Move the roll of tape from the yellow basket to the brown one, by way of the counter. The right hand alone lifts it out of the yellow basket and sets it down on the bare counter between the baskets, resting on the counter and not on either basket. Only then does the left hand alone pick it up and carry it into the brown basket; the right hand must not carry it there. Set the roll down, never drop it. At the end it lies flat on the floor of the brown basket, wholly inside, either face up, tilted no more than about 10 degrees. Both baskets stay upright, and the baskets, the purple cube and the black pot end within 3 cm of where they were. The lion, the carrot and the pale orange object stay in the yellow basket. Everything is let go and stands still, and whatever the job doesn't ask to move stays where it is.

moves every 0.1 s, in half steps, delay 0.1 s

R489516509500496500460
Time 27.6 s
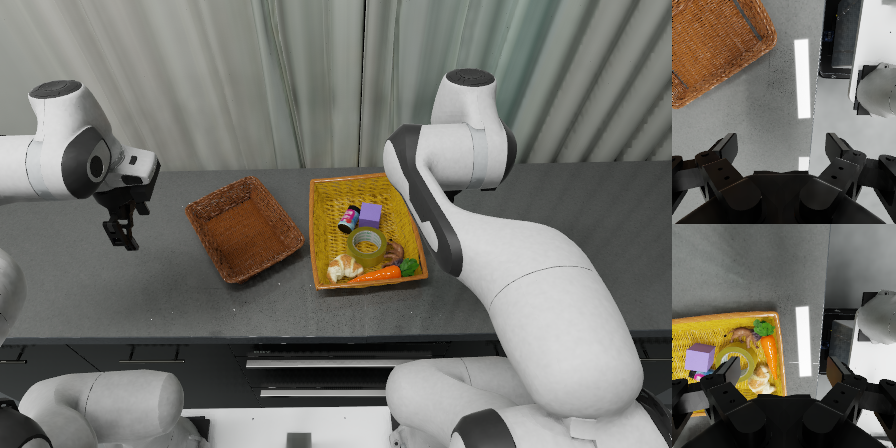C551 R547670385502600500503500400085e551611265 L396671381499600499504500400085e402610261

R479530518500492500460
R464552529500490500460
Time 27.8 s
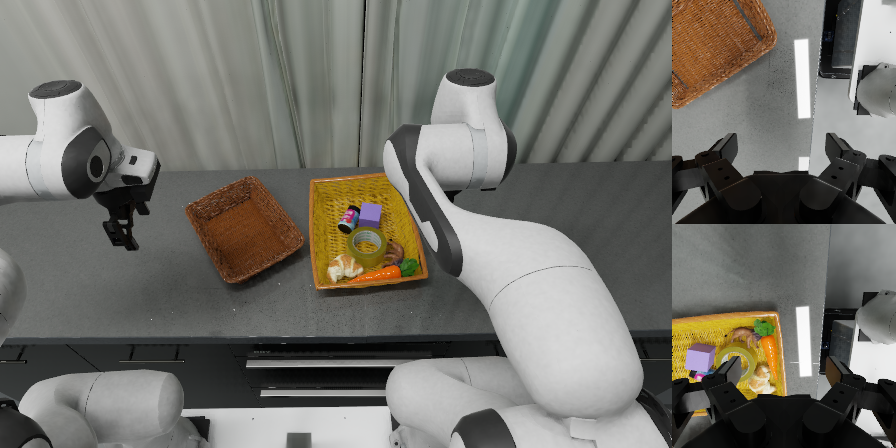C551 R546670386502600501504501400076e551610265 L396671381499600499504500400085e402610261

R451572538498488500469
R447582540496490502483
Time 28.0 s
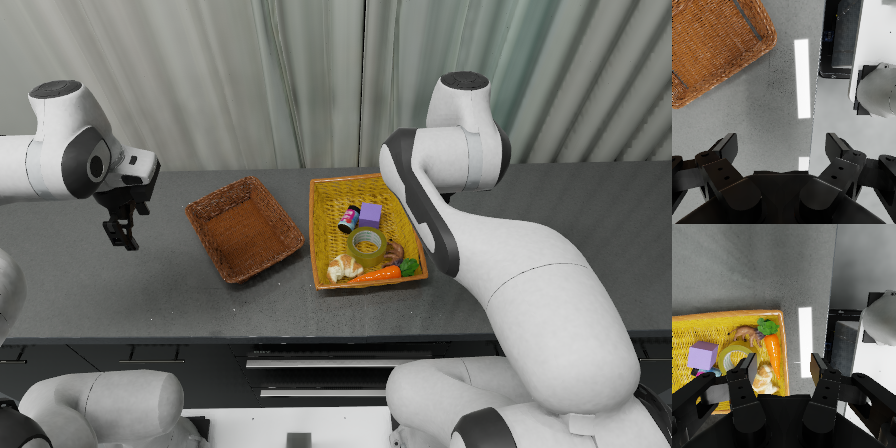C551 R545673388502600502506502400048e551610267 L396671381499600499504500400085e402610261

R443586543494490502494
R441586543494492502500
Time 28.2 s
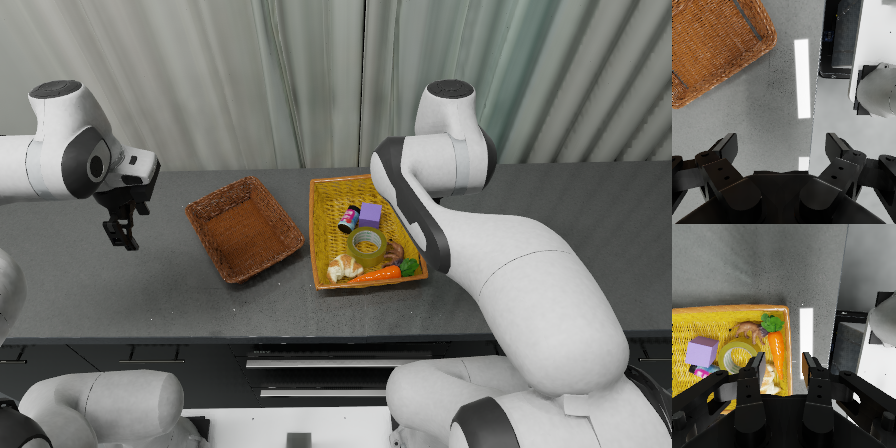C551 R541678391503600503509502400037e551608270 L396671381499600499504500400085e402610261

R441582543494492502500
R439582543496492502500
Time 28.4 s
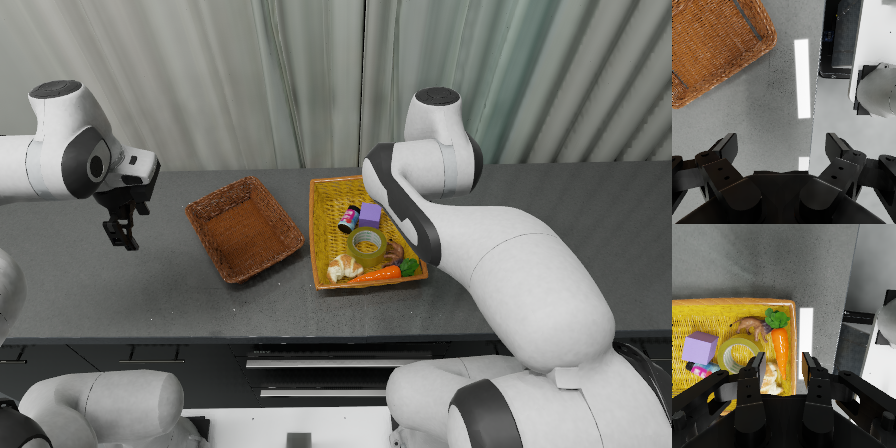C551 R537685395503600502512502401036e551606275 L396671381499600499504500400085e402610261

R439584543496494504500
R439584541496494504500
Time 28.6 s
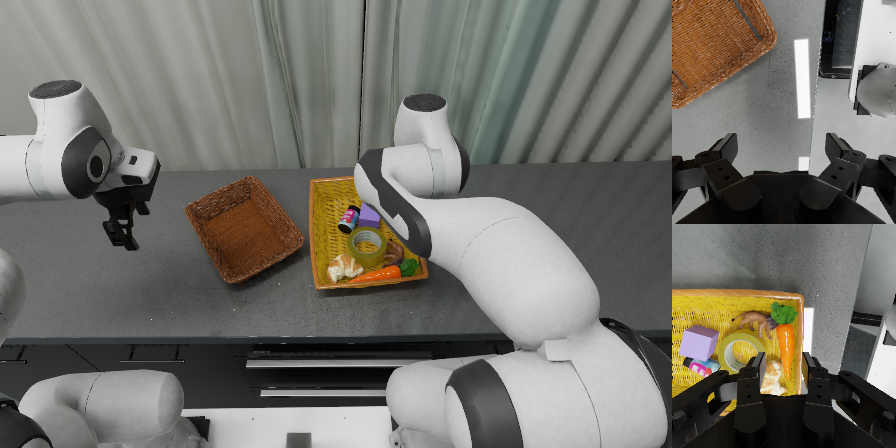C551 R534689397502600502514502401036e551605279 L396671381499600499504500400085e402610261

R443588539496496502500
R445590536494496502500
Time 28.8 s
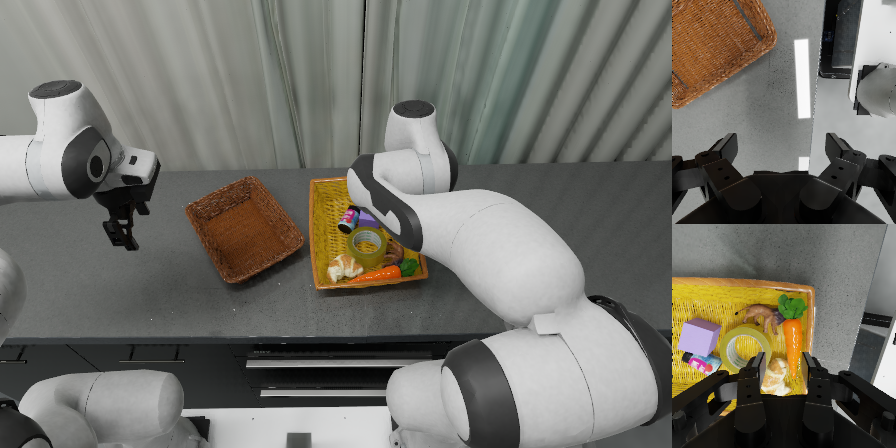C551 R530694400502600502517502401036e550603284 L396671381499600499504500400085e402610261

R449592534494496502500
R454596528496496502500
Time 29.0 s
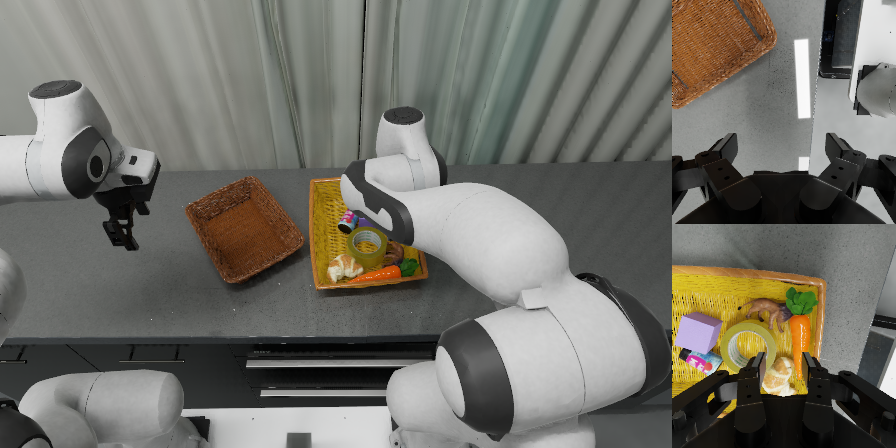C551 R527700403502600502519501402036e549602289 L396671381499600499504500400085e402610261

R462596523496496502500
R467590517
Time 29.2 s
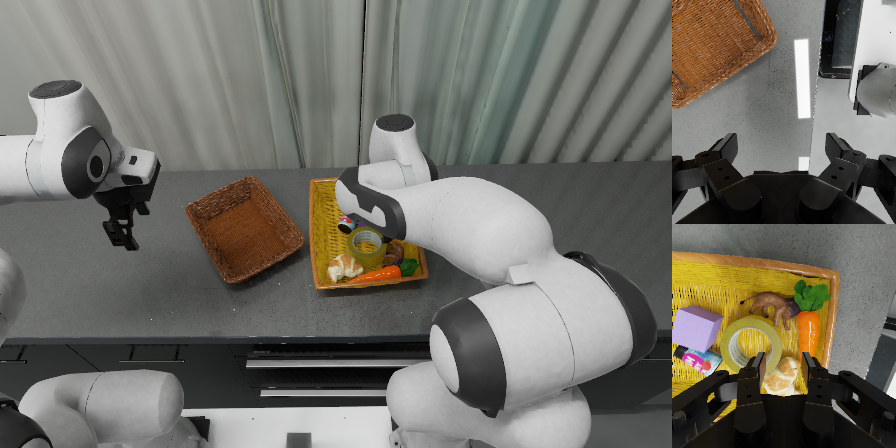C551 R524706405502600502521501402036e548601295 L396671381499600499504500400085e402610261

R477570508496498502500
R482560503
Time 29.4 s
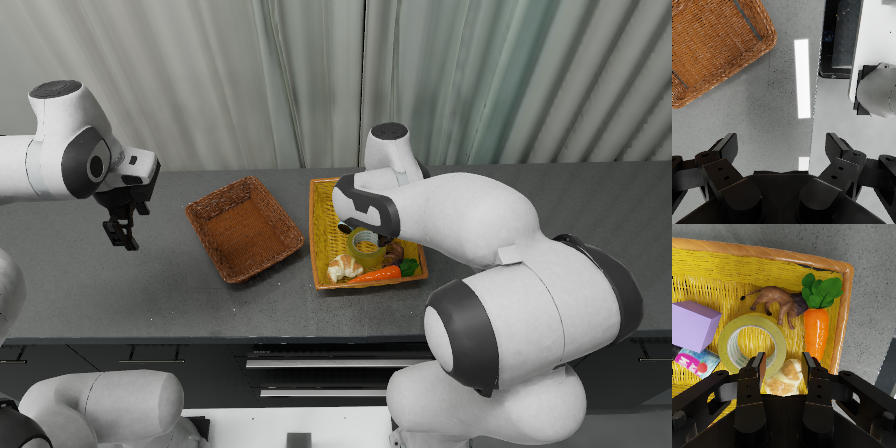C551 R522712407502600501522501402036e547601300 L396671381499600499504500400085e402610261

R486550501498498502500
R488546499498496502500
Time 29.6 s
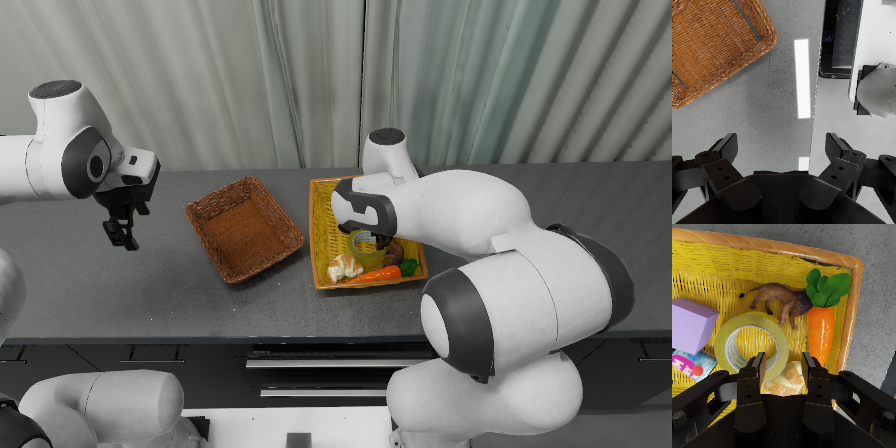C551 R522716408501600501523500403036e547601303 L396671381499600499504500400085e402610261

R490544499
R490540497
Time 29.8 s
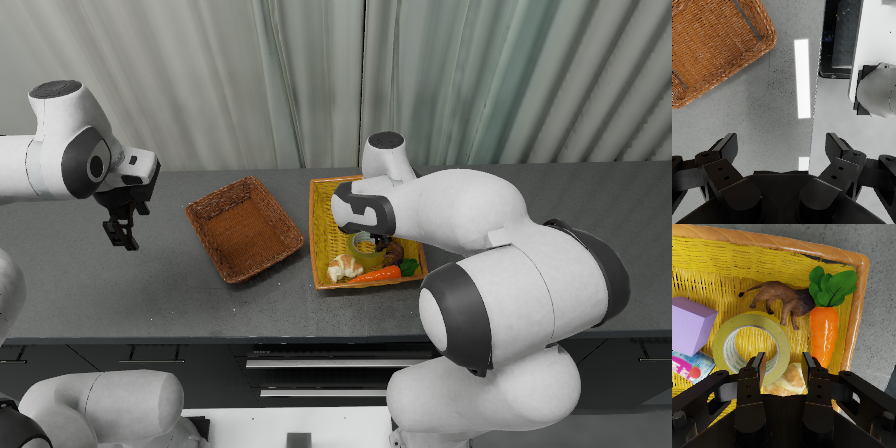C551 R521719408501600501523500403036e547601305 L396671381499600499504500400085e402610261

R492534497
R492532497498494502500
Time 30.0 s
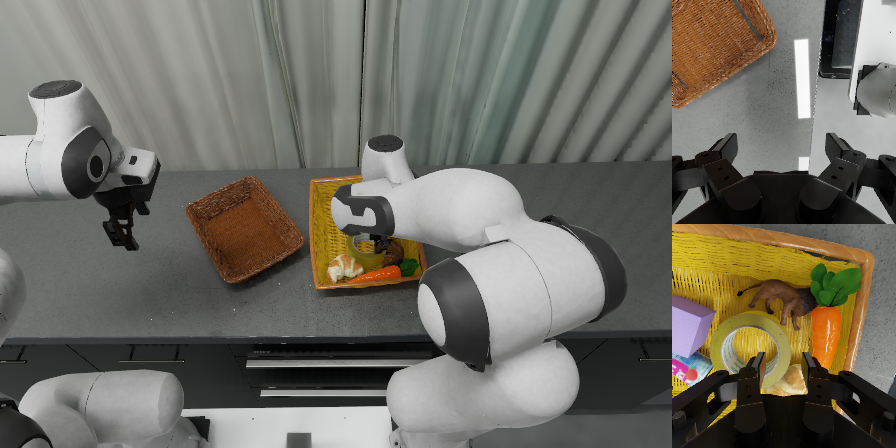C551 R521721408501600501523500403036e546601306 L396671381499600499504500400085e402610261

R492530497498492502500
R494532496498490502500
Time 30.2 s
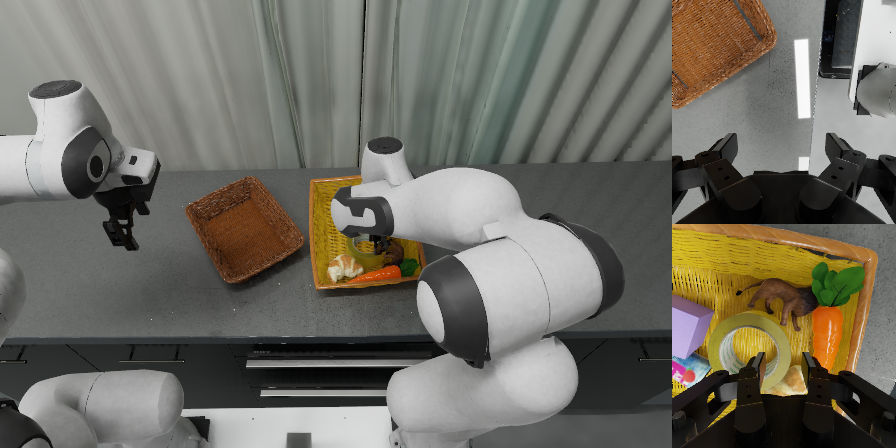C551 R521722408501600501524500403036e546601307 L396671381499600499504500400085e402610261

R494532496498490502500
R494528496498492502500
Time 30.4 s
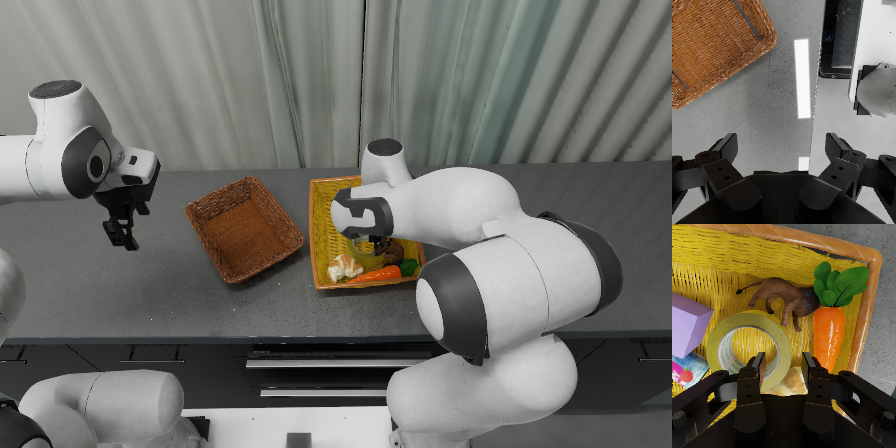C551 R521723408501600501525500403036e546601308 L396671381499600499504500400085e402610261

R494522496
R494518496
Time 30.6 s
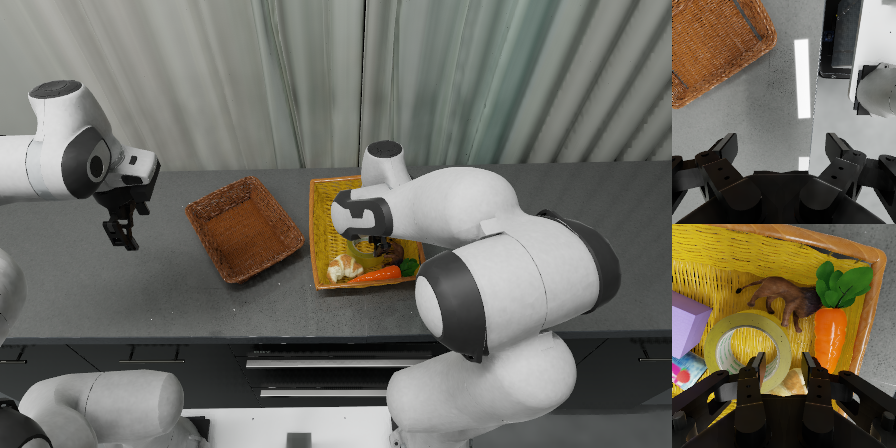C551 R521724408501600501527500404036e546601309 L396671381499600499504500400085e402610261

R494516496
R494514496
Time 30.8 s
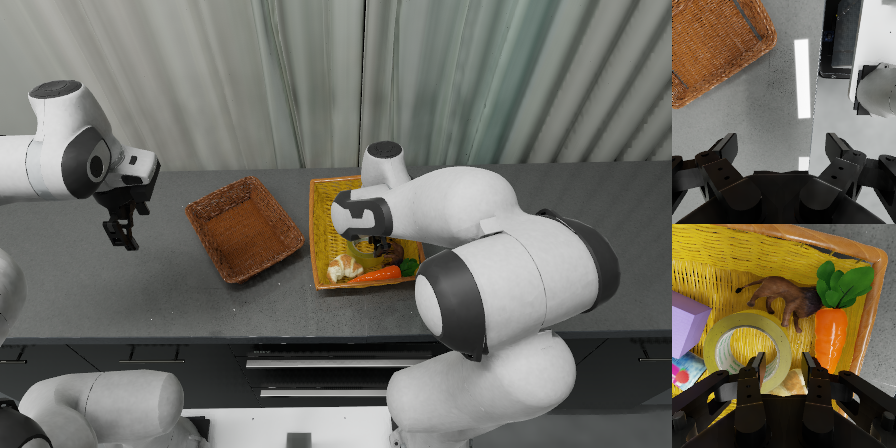C551 R521724408501600501527500404036e546601309 L396671381499600499504500400085e402610261

R494514496
R496514496
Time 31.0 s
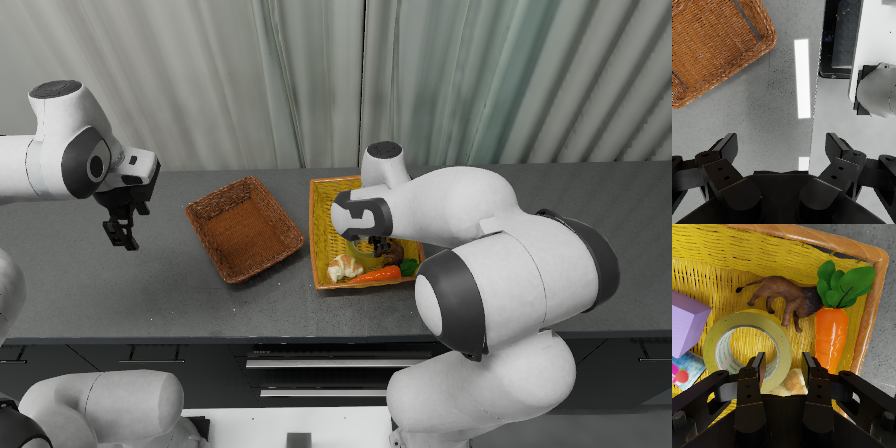C551 R521724408501600501527500404036e546601309 L396671381499600499504500400085e402610261

R496510498
R498506498
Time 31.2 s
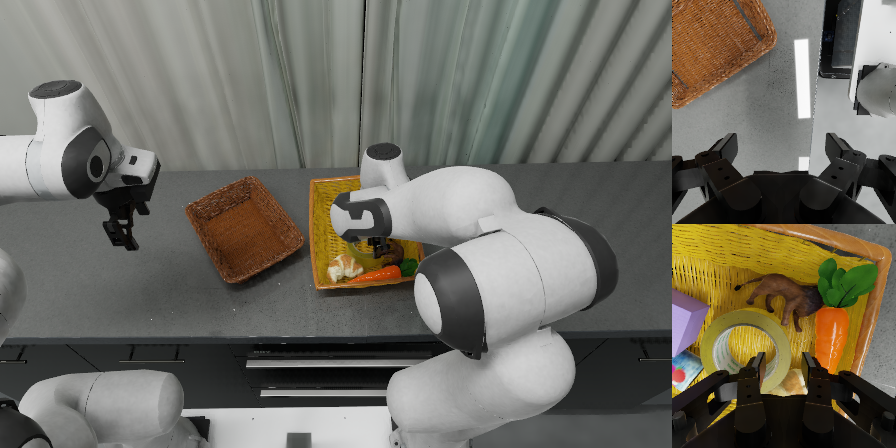C551 R520725407501600500528500404036e546601310 L396671381499600499504500400085e402610261

hold
hold
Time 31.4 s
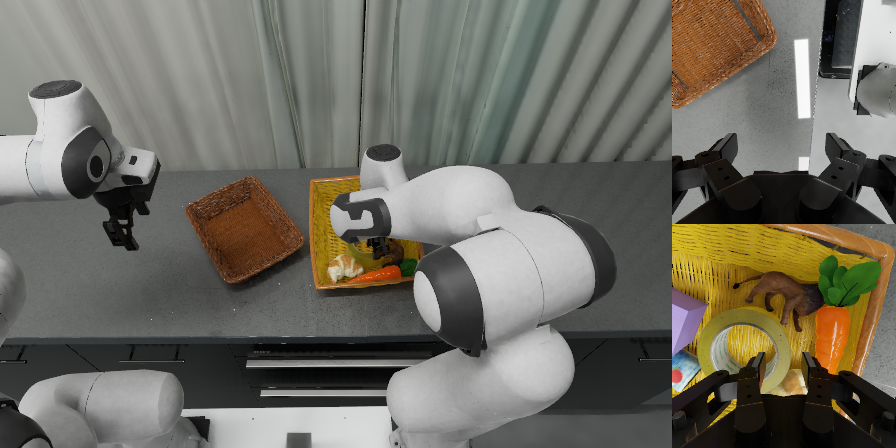C551 R520726407500600500528500404036e546601310 L396671381499600499504500400085e402610261

hold
hold
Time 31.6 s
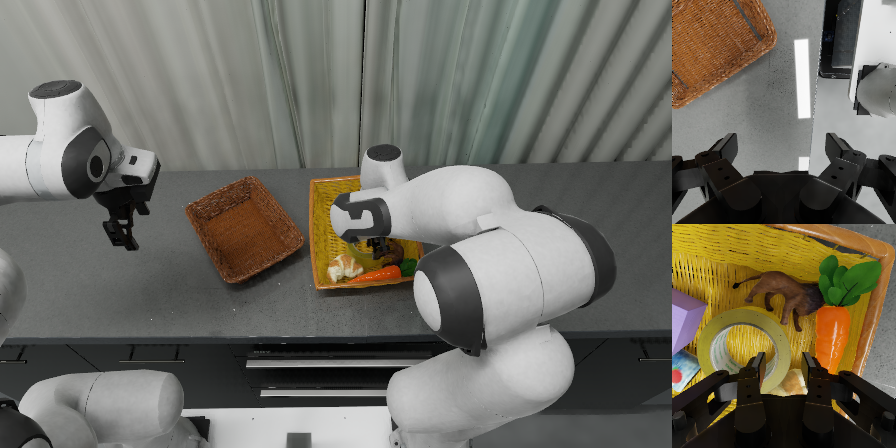C551 R520726407500600500528500404036e546601310 L396671381499600499504500400085e402610261

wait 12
R498508500
R494520500
R494536500
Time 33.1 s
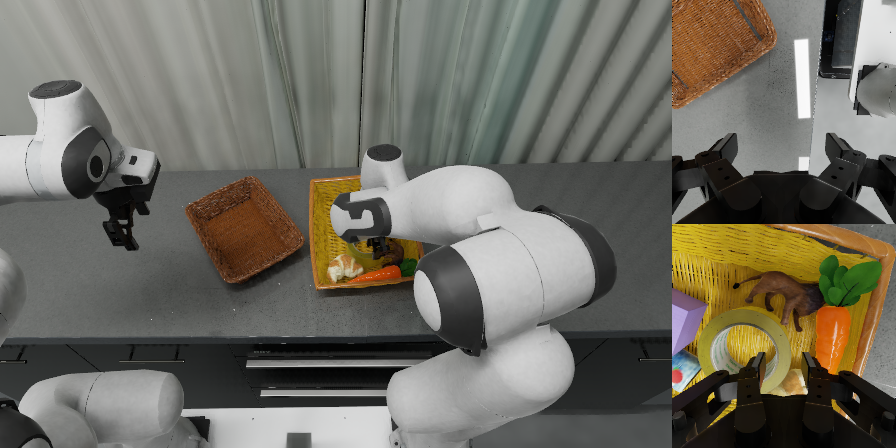C551 R520726408500600500528500404036e546601310 L396671381499600499504500400085e402610261

R496552498
R498560498
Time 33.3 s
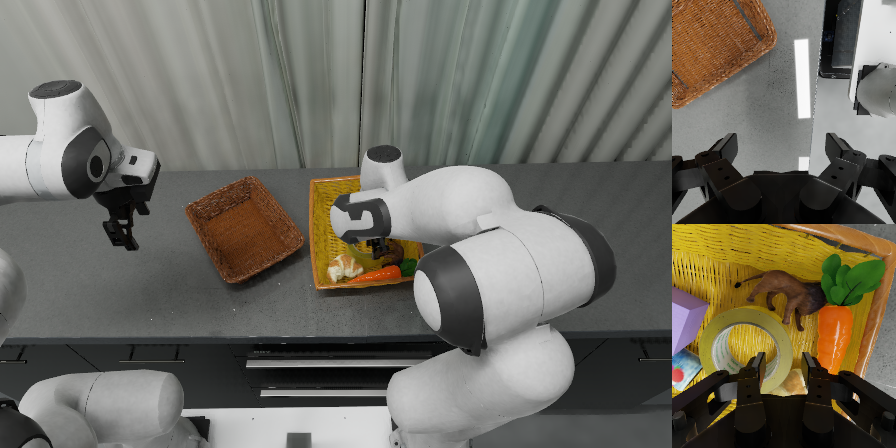C551 R520728408499600501529501404036e546601311 L396671381499600499504500400085e402610261

R498558500
R498552500
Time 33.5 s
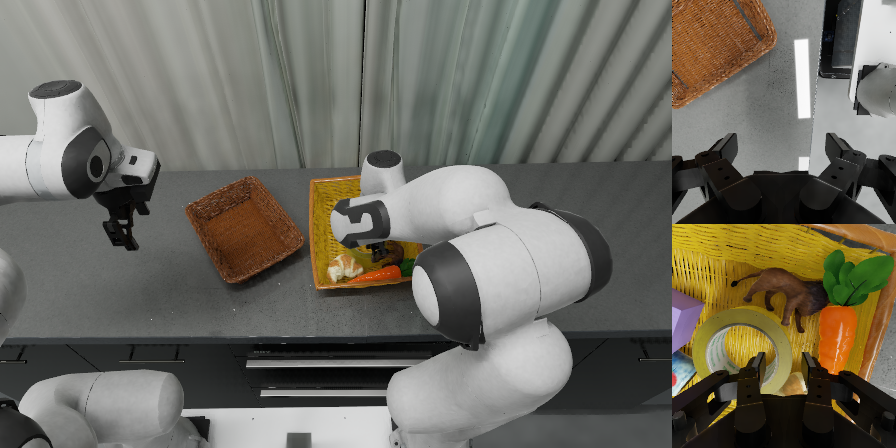C551 R520731407499600501528501404036e545601313 L396671381499600499504500400085e402610261

R498544502
R498540502
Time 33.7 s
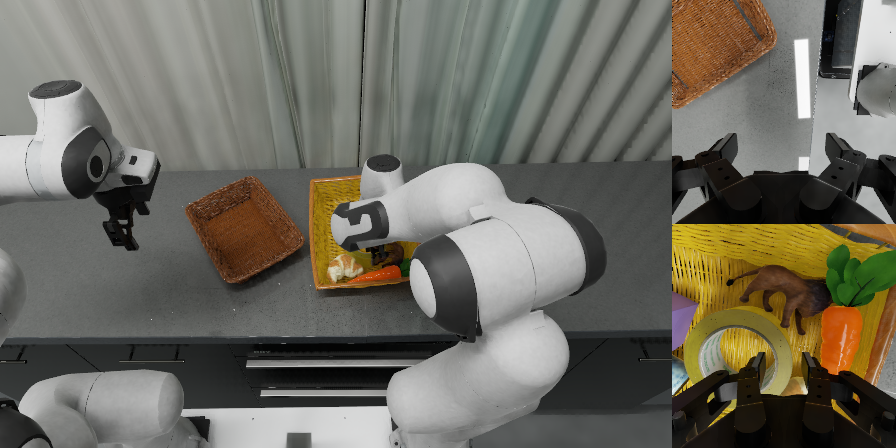C551 R519733407499600501528501404036e545602315 L396671381499600499504500400085e402610261

R500536502
R500536500
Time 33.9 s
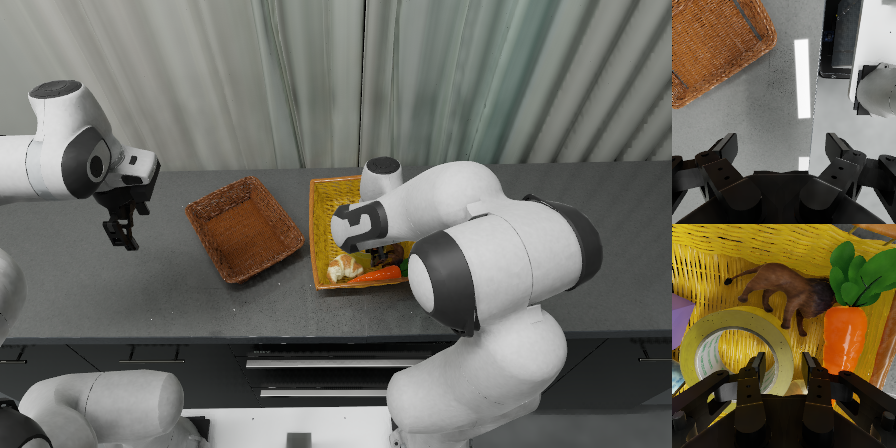C551 R519735407499600501528501404036e545602317 L396671381499600499504500400085e402610261

R500532500
R500528500
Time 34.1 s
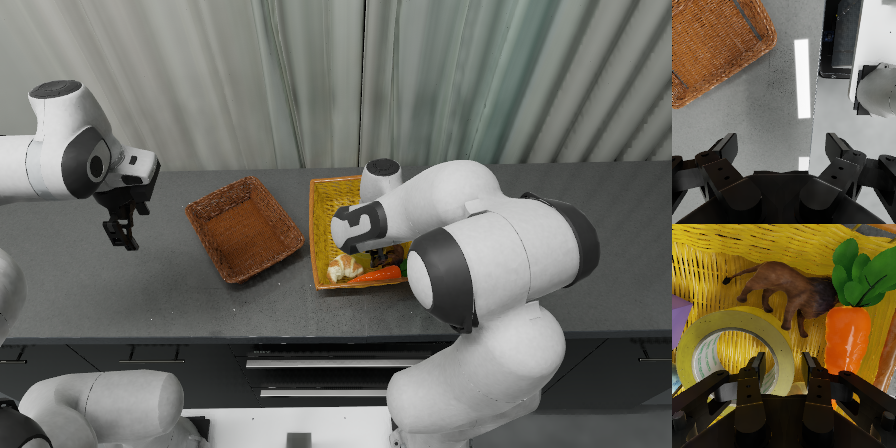C551 R519736407499600500528501404036e545602318 L396671381499600499504500400085e402610261

R500524500
R500522500498502496463
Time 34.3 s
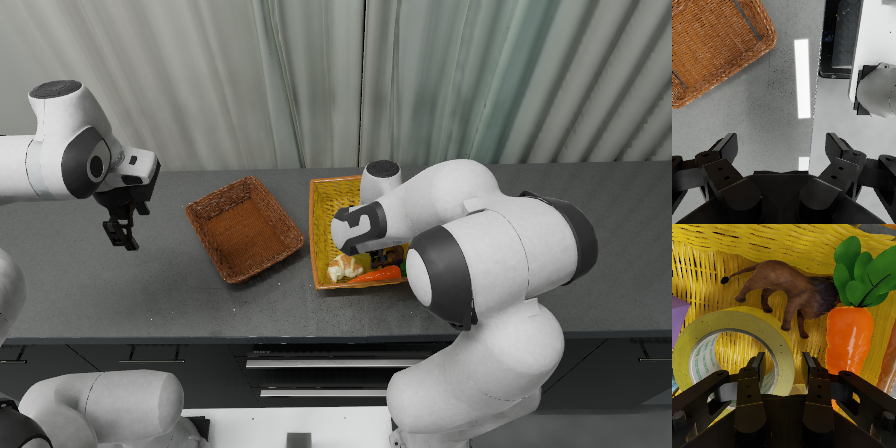C551 R519737407499600500528501404036e545602318 L396671381499600499504500400085e402610261

R500522500500502496463
R500520500500502496465
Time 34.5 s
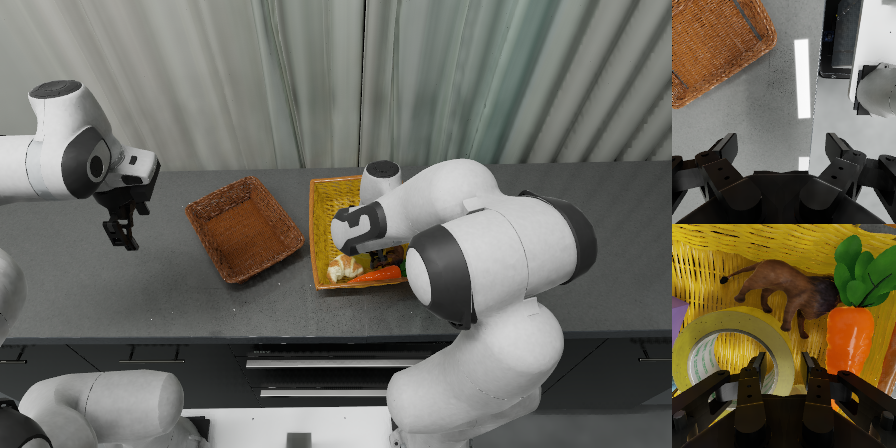C551 R519737407499600500528501404028e545602319 L396671381499600499504500400085e402610261

R502520500500502496479
R502520500498502496480
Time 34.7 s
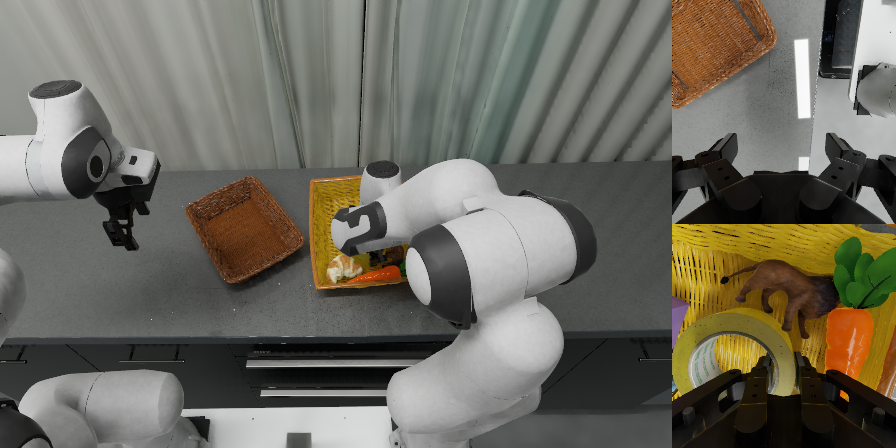C551 R519737408499600500528501404020e545602319 L396671381499600499504500400085e402610261

R502520500498502496480
R502520500
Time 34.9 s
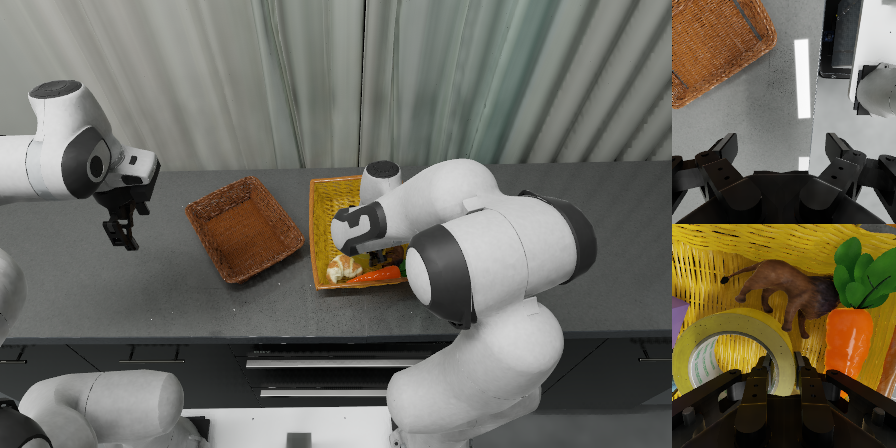C551 R519737408499600501528501404020e545602319 L396671381499600499504500400085e402610261

R502520500
R502520500
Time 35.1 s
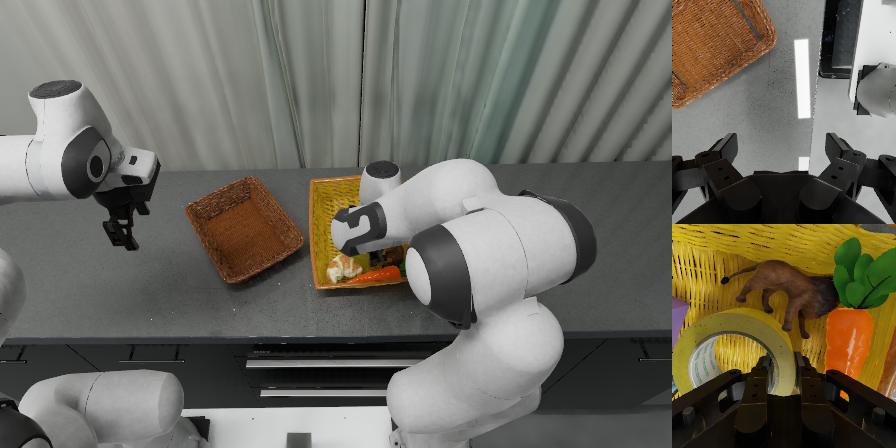C551 R519737408499600501528501404020e545602319 L396671381499600499504500400085e402610261

R502520500
R500488500
R500454500
R500410500
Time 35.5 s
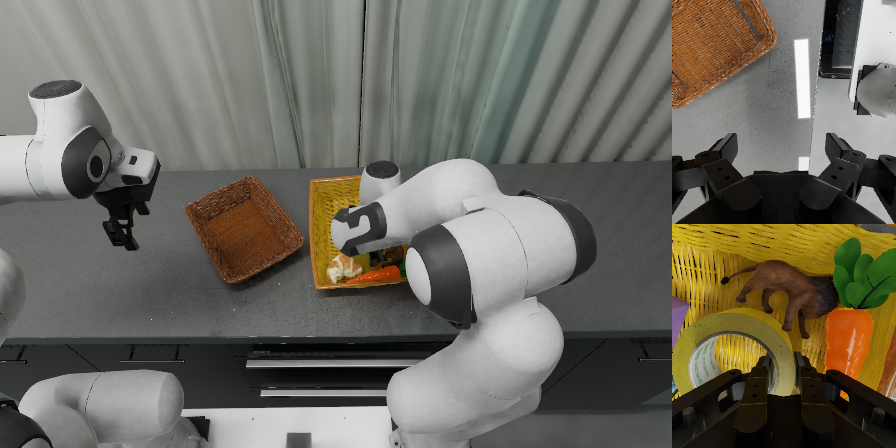C551 R519737408499600500528501404020e545602319 L396671381499600499504500400085e402610261

R500364502
R493330509
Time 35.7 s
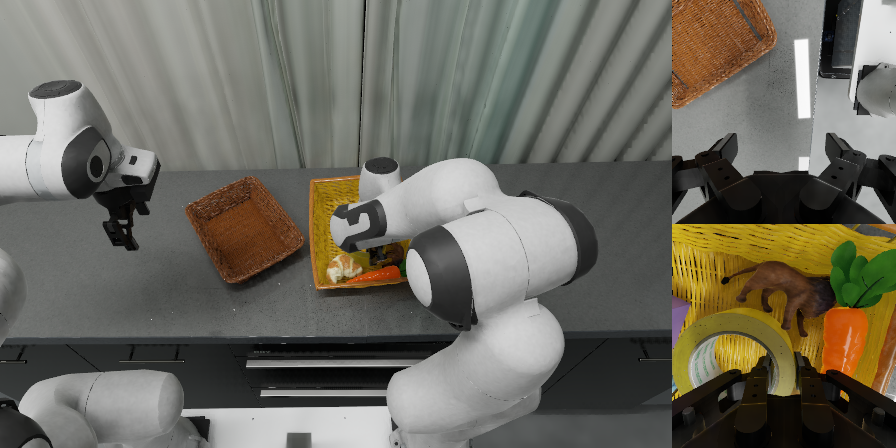C551 R519734408500600498528498404020e545602317 L396671381499600499504500400085e402610261

R494358504
R488358505
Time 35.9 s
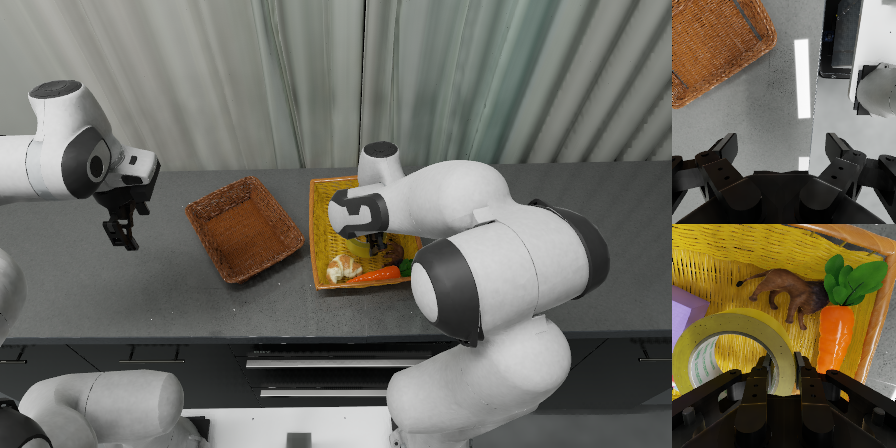C551 R519721410501600499528499404020e546601310 L396671381499600499504500400085e402610261

R471392516
R452412532
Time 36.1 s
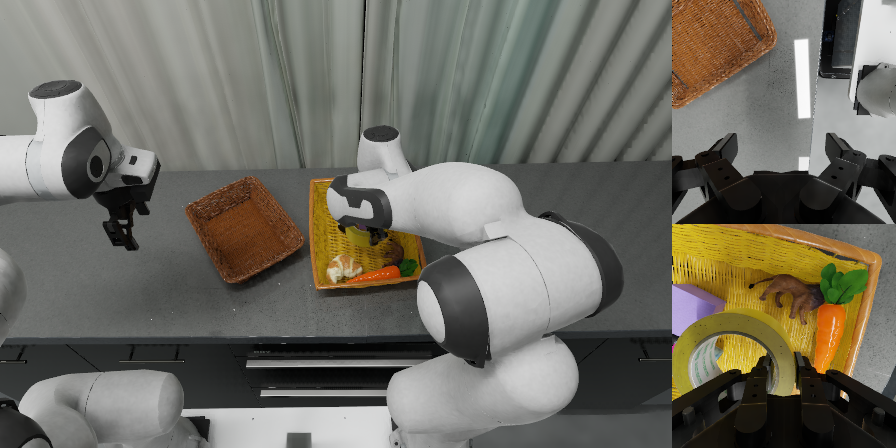C551 R518715410501600500529500404020e546601307 L396671381499600499504500400085e402610261

R437426547
R449448536
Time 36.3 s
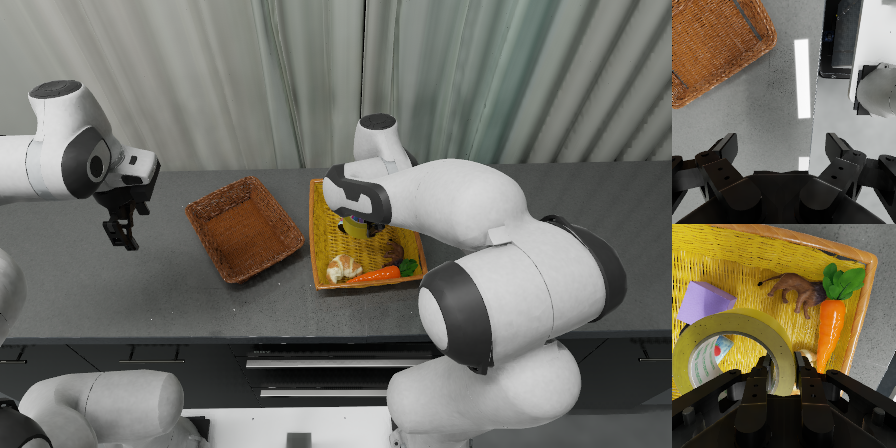C551 R514707413500600501529501404020e546601306 L396671381499600499504500400085e402610261

R443470547
R440486555
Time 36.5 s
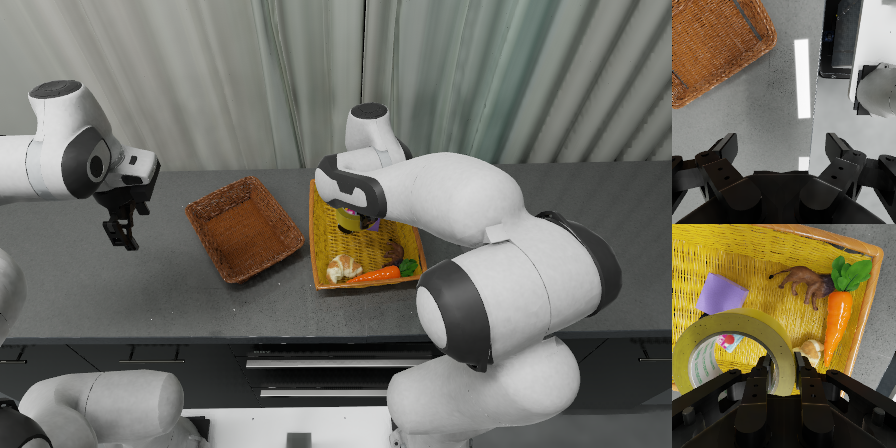C551 R511705415500600502529501404020e546601307 L396671381499600499504500400085e402610261

R431492566
R444494557
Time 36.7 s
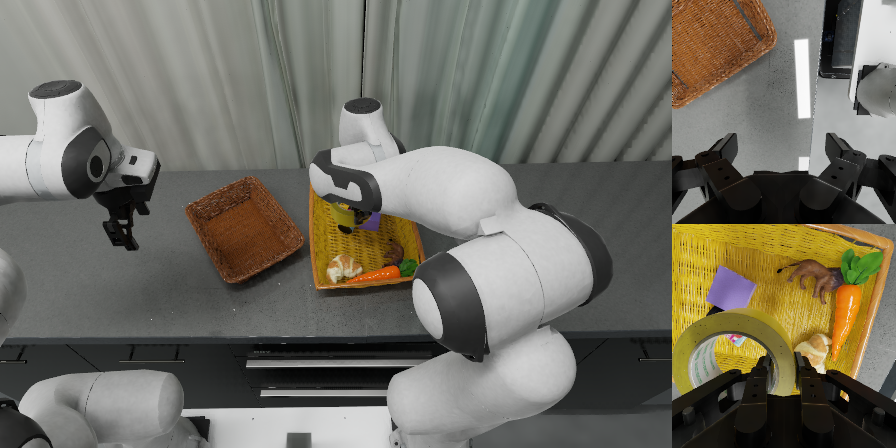C551 R508705418500600501528501404020e545601311 L396671381499600499504500400085e402610261

R441492561
R441488565
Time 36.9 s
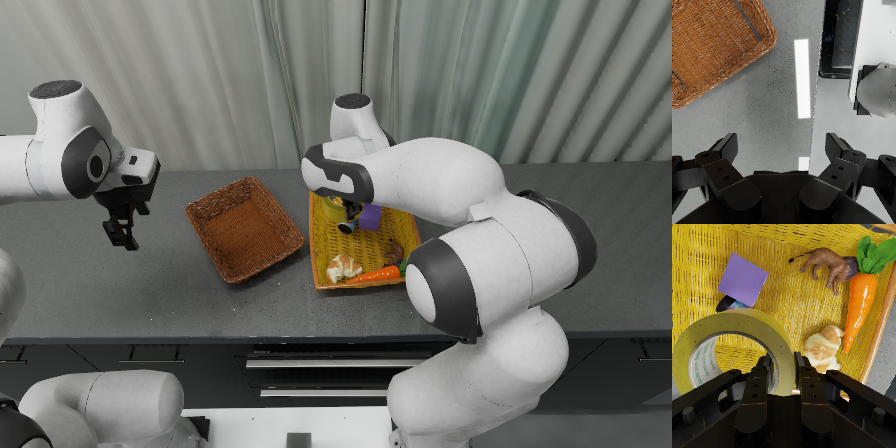C551 R502706423499600501528501404020e543602318 L396671381499600499504500400085e402610261

R433484571
R446484558
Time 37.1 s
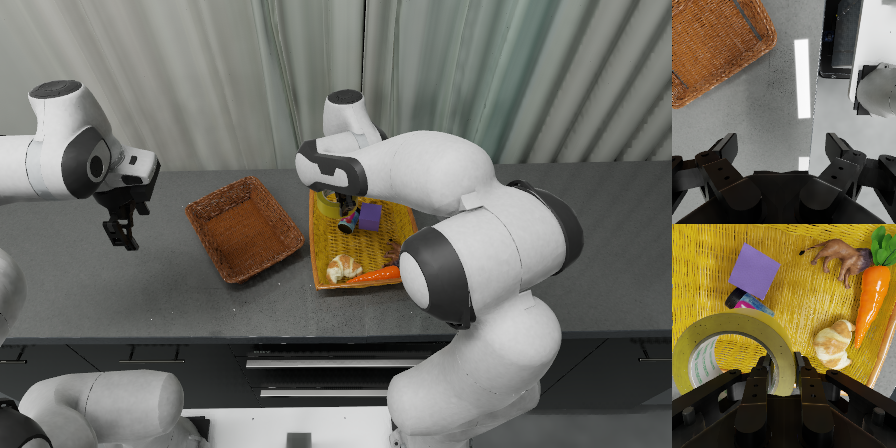C551 R499706426499600500528501404020e542603321 L396671381499600499504500400085e402610261

R445484561
R443486565
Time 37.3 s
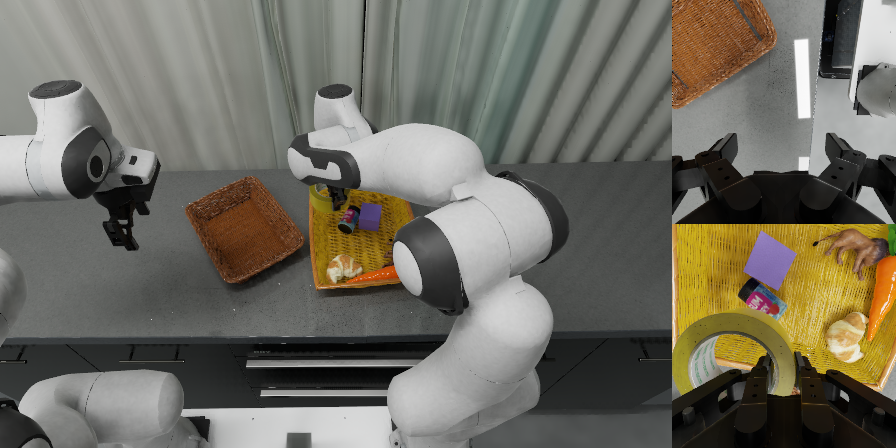C551 R493706431499600500528501404020e540605327 L396671381499600499504500400085e402610261

R435484571
R448484558
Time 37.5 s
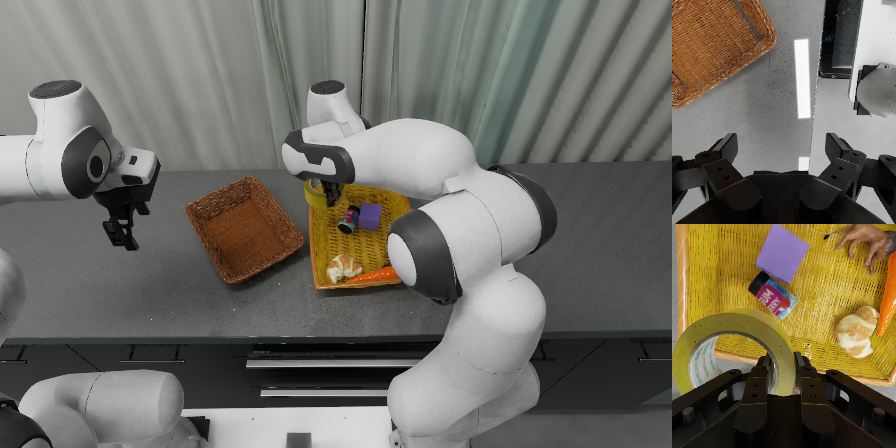C551 R489706435499600500528500404020e539606332 L396671381499600499504500400085e402610261

R445484563
R443484567
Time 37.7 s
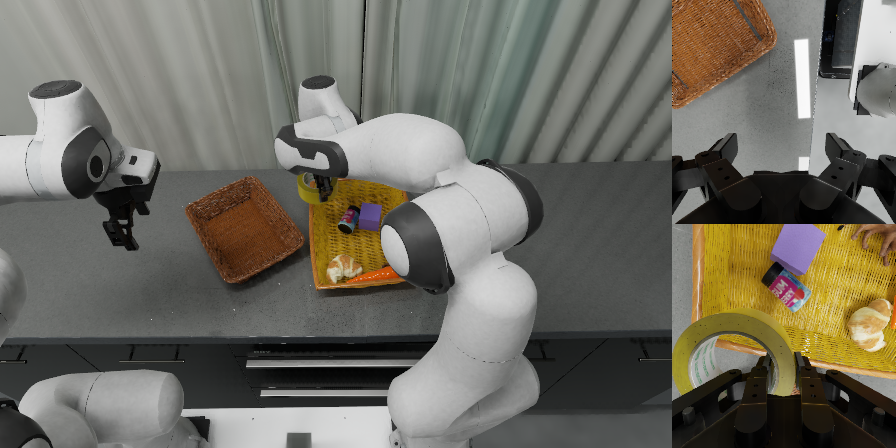C551 R486706438499600500528500404020e537608335 L396671381499600499504500400085e402610261

R436482573
R447482560
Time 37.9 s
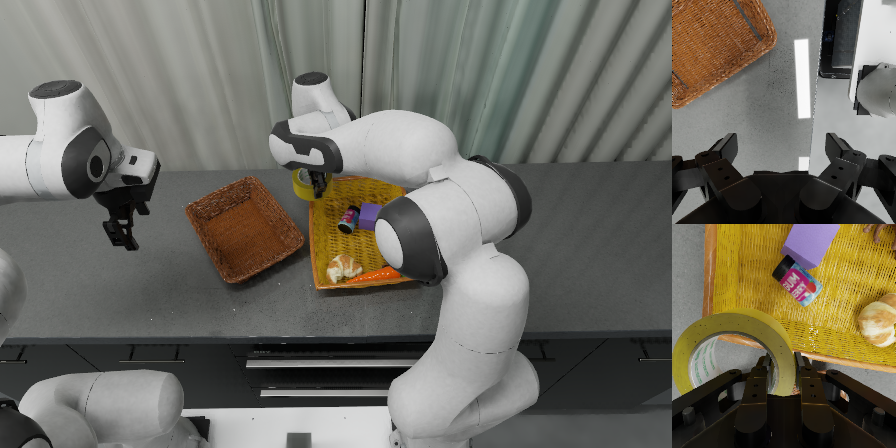C551 R482706442499600500528500404020e536610340 L396671381499600499504500400085e402610261

R445492563
R445498565
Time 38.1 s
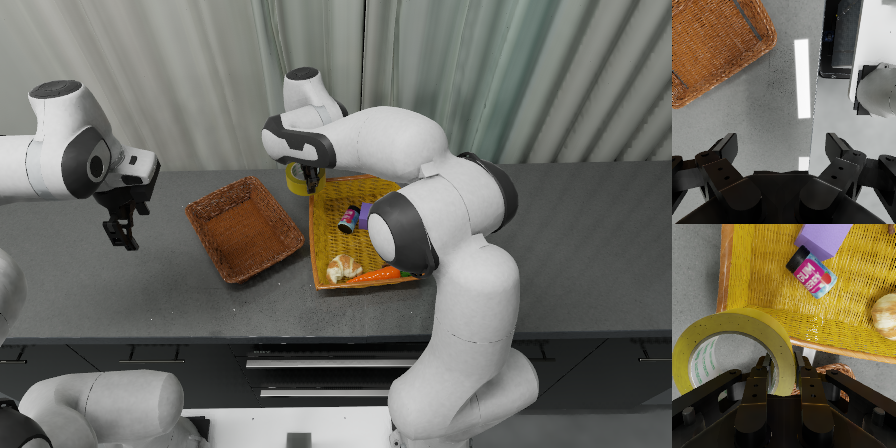C551 R477706446499600500528500404020e534613344 L396671381499600499504500400085e402610261

R443500567
R452498558
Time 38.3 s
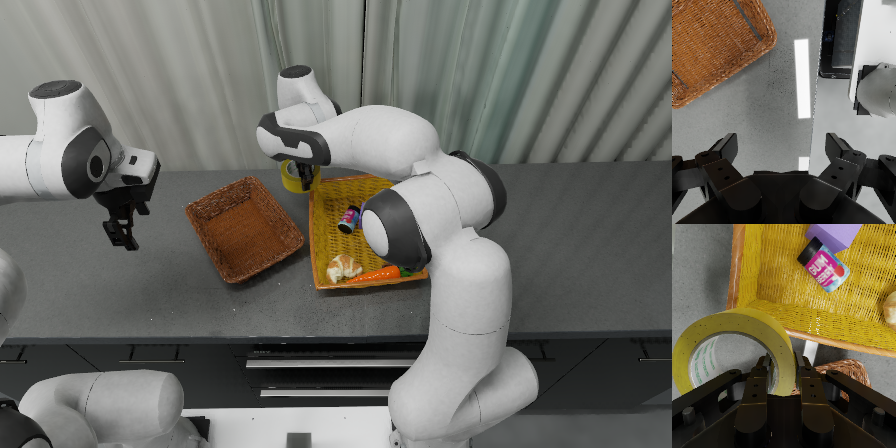C551 R473707450499600500528500404020e532616348 L396671381499600499504500400085e402610261

R460504549
R471506542
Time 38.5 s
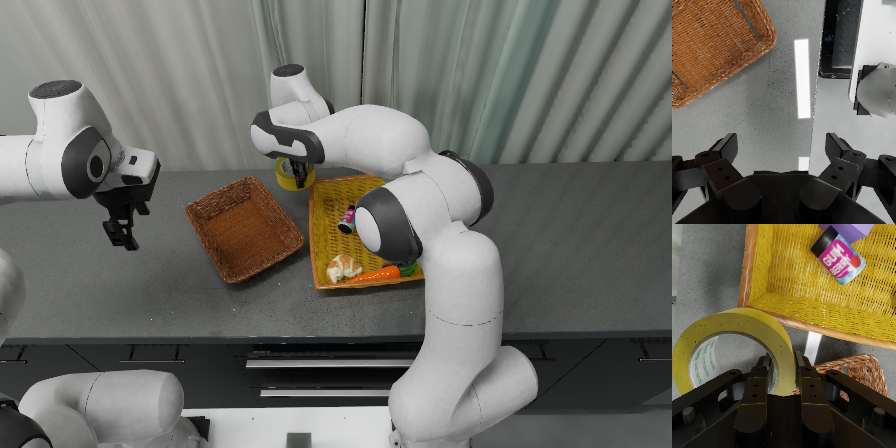C551 R469709453499600499529500404020e529620352 L396671381499600499504500400085e402610261

R477504536
R482500531
